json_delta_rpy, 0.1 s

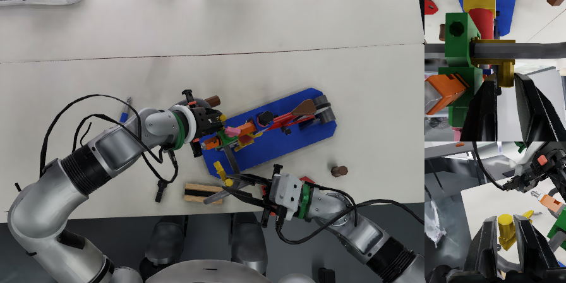R 196 -31 249, 24 96 -16, 97 -25 -7, 13. L 313 -9 217, 28 -65 -71, 92 39 1, 12. Camera 176 -7 862, 15 2 -99, 3 -100 -1

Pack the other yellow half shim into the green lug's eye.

{"right": {"position": {"x": 3.6, "y": 1.2, "z": -5.3}, "rotation": {"roll": 0.8, "pitch": 0.6, "yaw": -0.7}, "grip": 0.00}, "left": {"grip": 0.00}}
